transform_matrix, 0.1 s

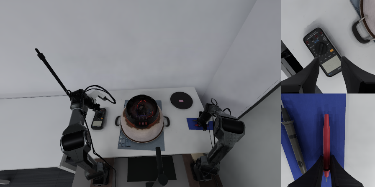R 290 -392 20, -1 0 -100, -99 14 1, 9. L 369 354 185, 28 -11 -95, -57 -82 -7, 35. Camera -122 44 891, 65 0 -76, -3 -100 -2
right matrix: -0.144 -0.990 -0.009 0.290 -0.990 0.144 0.003 -0.392 -0.001 0.009 -1.000 0.020; gripper: 0.009
left matrix: 0.770 -0.574 0.279 0.369 -0.567 -0.816 -0.113 0.354 0.293 -0.071 -0.954 0.185; gripper: 0.035

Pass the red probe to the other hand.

right matrix: -0.057 -0.993 0.099 0.291 -0.998 0.059 0.016 -0.383 -0.021 -0.098 -0.995 0.067; gripper: 0.000
left matrix: 0.761 -0.510 0.402 0.356 -0.449 -0.860 -0.242 0.312 0.469 0.004 -0.883 0.227; gripper: 0.034
